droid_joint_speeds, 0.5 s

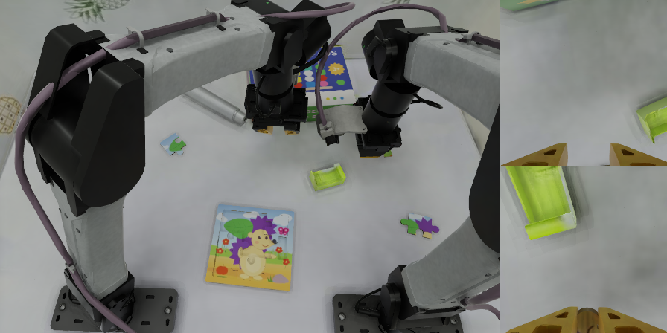R joints 6 94 64 -57 0 -87, 293 -199 83, 6 1 -100, 100 6 6, 10. L joints -41 112 93 -63 1 -35, 307 -37 115, 11 -11 -99, -11 -99 9, 23. Camera -77 -8 635, 50 3 -87, 4 -100 -2

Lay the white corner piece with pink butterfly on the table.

[-0.07, 0.21, -0.16, 0.37, 0.03, -0.13, 0.96, -0.28, -0.25, -0.41, 0.08, 0.00, -0.28, 0.74]
